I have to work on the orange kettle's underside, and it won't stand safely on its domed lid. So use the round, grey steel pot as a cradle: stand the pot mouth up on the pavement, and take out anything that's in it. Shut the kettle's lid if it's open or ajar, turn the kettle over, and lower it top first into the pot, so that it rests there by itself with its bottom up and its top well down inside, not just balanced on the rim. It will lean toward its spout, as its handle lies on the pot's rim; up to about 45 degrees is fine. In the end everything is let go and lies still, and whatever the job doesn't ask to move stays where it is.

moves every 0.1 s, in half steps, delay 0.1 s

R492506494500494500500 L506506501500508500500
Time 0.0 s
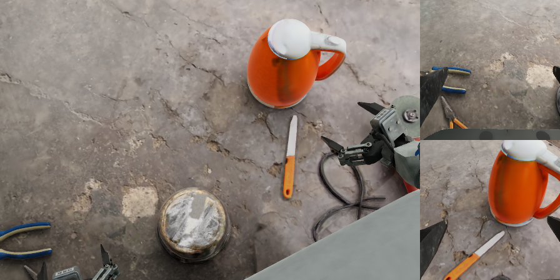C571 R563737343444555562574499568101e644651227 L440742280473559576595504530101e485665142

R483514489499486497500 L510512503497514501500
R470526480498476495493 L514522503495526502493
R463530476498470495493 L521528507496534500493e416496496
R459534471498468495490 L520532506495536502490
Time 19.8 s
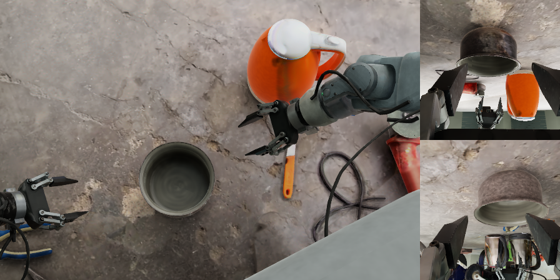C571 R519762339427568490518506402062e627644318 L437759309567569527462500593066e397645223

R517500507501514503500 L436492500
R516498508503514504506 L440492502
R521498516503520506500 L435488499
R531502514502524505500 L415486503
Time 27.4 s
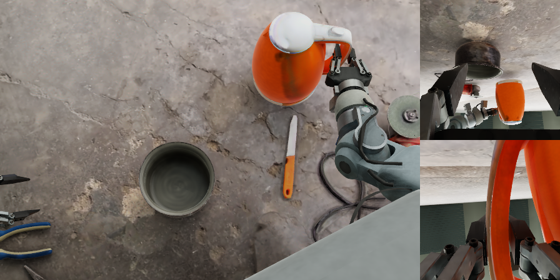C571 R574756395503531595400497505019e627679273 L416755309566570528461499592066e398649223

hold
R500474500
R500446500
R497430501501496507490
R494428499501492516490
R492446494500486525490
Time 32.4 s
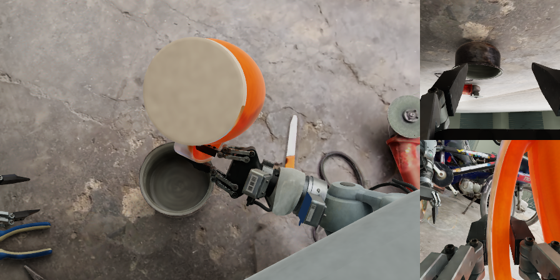C571 R488713319406486532535458584019e630678265 L416755309566570528461499592066e398649223

R462508457466482514490
R465516459465482511490
R469520464466482509490
R472520467466484509490
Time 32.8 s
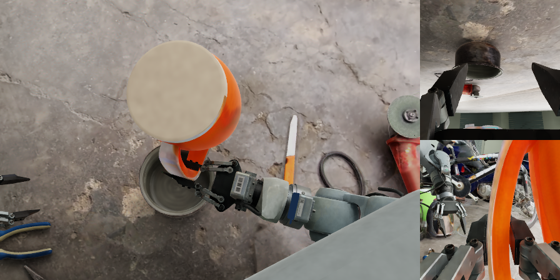C571 R481717312404487525526484595019e627680269 L416755309566570528461499592066e398649223

R475522471464484508490
R477522470464482508490
R482522475466482505490e482512504
R485524481467484503490e485514494
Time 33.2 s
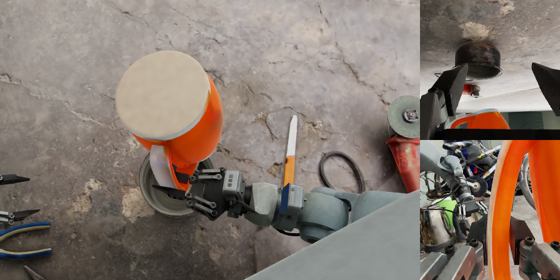C571 R476723307402490516515510598019e624682274 L416755309566570528461499592066e398649223

R491508491480492503490
R495508497483492502490
R496506495480490503490
R497512494481490501490e491508491
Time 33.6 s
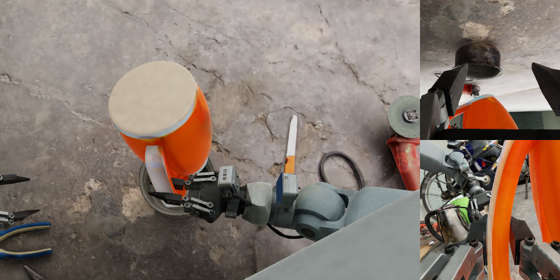C571 R474727306401493510508528596019e622683274 L416755309566570528461499592066e398649223

R497504492487494502490e492510480
R498500499489498503490
R500502500487496502490
R498506499484492501490
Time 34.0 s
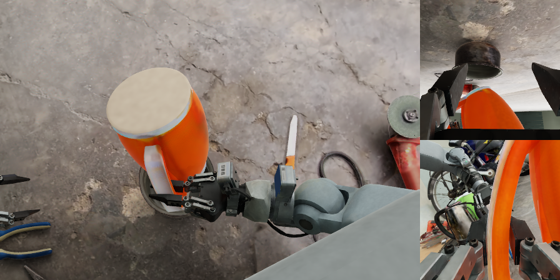C571 R474730305400495506504538593019e621684273 L416755309566570528461499592066e398649223

R498504499484492501490
R499502497490494502490e494504499
R498496495e495506493
R496492498
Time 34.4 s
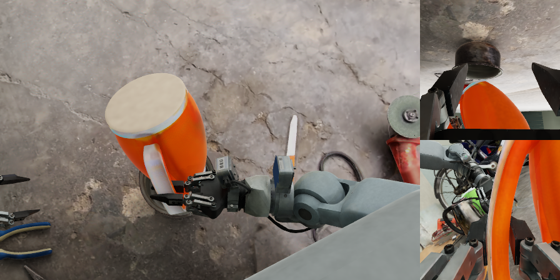C571 R474733305400497501500546589019e620684275 L416755309566570528461499592066e398649223

R498490499
R499490497
R499490497
R497490496
R498492499
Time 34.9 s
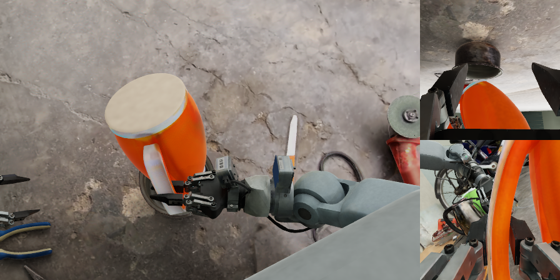C571 R474732305400497501500546589019e620685274 L416755309566570528461499592066e398649223

R499494497
hold
hold
hold
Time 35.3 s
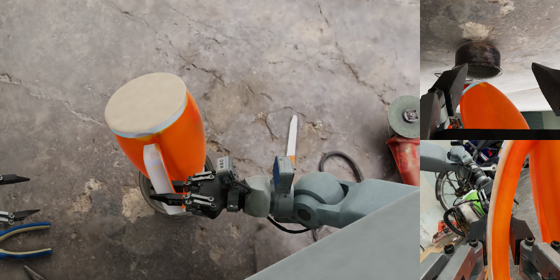C571 R474732305400496502500546589019e619685274 L416755309566570528461499592066e398649223

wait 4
R497512501499502502490
R497524501499504502490
R497550501497506501490
R497566501496508498490
R498574499496506498490
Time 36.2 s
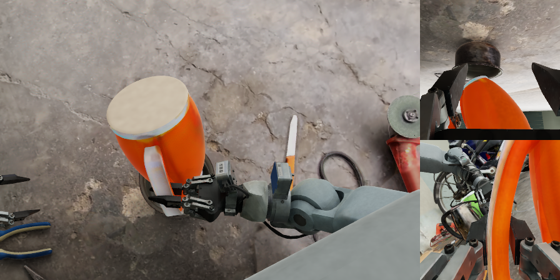C571 R473736305400493505501547588019e616687272 L416755309566570528461499592066e398649223

R502568501
R503556504e465520481
R502546505e470516480
R502532505
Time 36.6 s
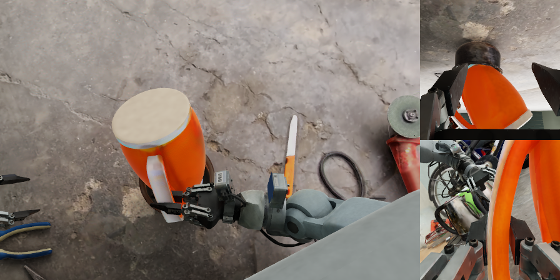C571 R473747304400493506502548588019e609692269 L416755309566570528461499592066e398649223

R503526506
R502518505
R501516507
R502514505499500497514e490506488
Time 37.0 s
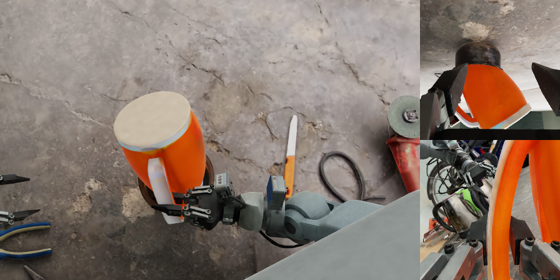C571 R473751304400493506502547588019e606693268 L416755309566570528461499592066e398649223

R503512504499500497513e496504486
R504510505497502496512
R505516498
R505518498
